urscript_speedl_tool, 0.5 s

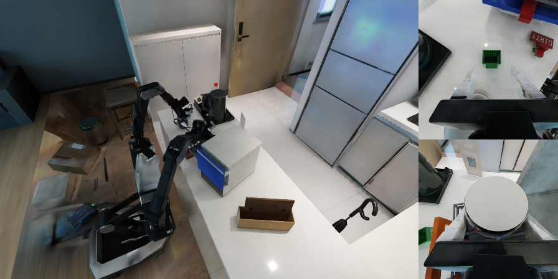R 47 898 940, 77 46 45, 50 0 -86, 93. L -142 959 1126, 60 72 -36, -52 0 -86, 73. Camera 1055, 0 70 71, 100 0 0

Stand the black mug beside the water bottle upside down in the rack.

speedl(in_tool([0.010, 0.000, -0.003, 0.01, 0.04, 0.02]), a=5) # right
rq_move(0) # right
speedl(in_tool([0.002, -0.003, 0.036, 0.00, 0.00, 0.01]), a=5) # left
rq_move(74) # left
